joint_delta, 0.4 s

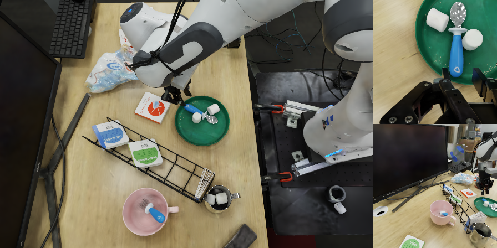R joints 1 26 -18 -119 15 120 0, 456 -128 66, -36 19 -91, 48 88 0, 36. Camera 454 275 851, 0 -37 -93, -100 1 0

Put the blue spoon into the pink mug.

R500511505483516528503499
